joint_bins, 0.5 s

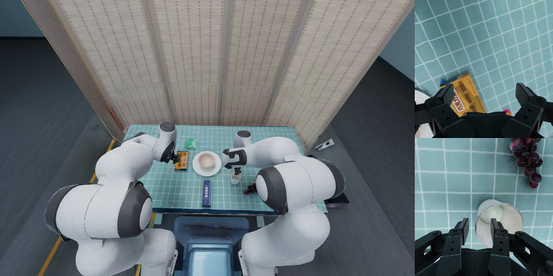R joints 3 6 6 -143 0 143 54, 439 -177 91, -10 0 -99, -99 1 10, 32. L joints 1 -8 -4 -145 17 139 139, 460 251 185, 7 20 -98, 34 92 21, 84. Camera -74 3 1061, 62 1 -78, 1 -100 0

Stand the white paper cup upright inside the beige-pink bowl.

127 128 128 128 130 129 126 0 128 128 128 128 128 128 128 254
